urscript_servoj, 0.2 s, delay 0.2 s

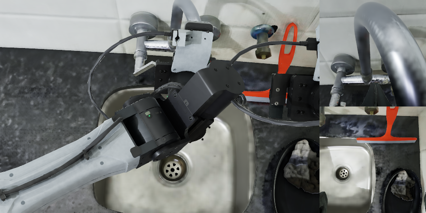R joints -12 78 99 -83 -6 -11, 281 -271 522, 48 1 -88, 2 -100 0, 98. L joints -56 98 88 -24 -52 -26, 366 -70 508, 94 2 -35, 1 -100 -3, 0. Camera 40 -47 1023, 38 3 -93, 7 -100 0
servoj([-0.2071, 1.3541, 1.7265, -1.4545, -0.1048, -0.1930]) # right
rq_move(0) # right
servoj([-0.9709, 1.7108, 1.5301, -0.4265, -0.8989, -0.4620]) # left
rq_move(255) # left

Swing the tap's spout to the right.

servoj([-0.9773, 1.9742, 1.8698, -0.5019, -0.9018, -0.4729]) # left
